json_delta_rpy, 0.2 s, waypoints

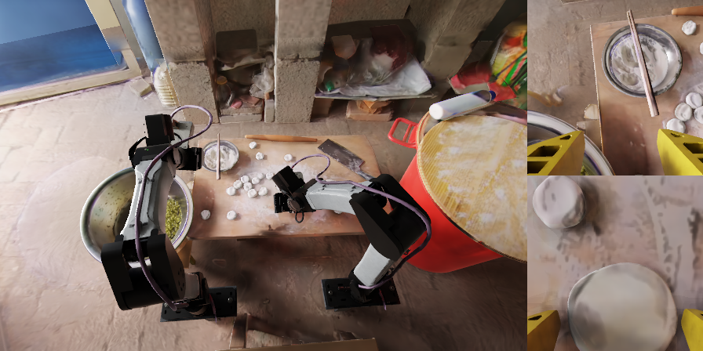R 293 -72 13, 41 0 -91, 1 -100 1, 79. L 374 245 204, 62 -9 -78, -14 -99 0, 48. Camera -130 49 852, 54 -3 -84, -7 -100 -1

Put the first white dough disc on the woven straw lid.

{"right": {"position": {"x": 1.6, "y": -0.3, "z": -3.8}, "rotation": {"roll": 0.4, "pitch": -0.4, "yaw": -0.8}, "grip": 0.85}, "left": {"grip": 0.52}}
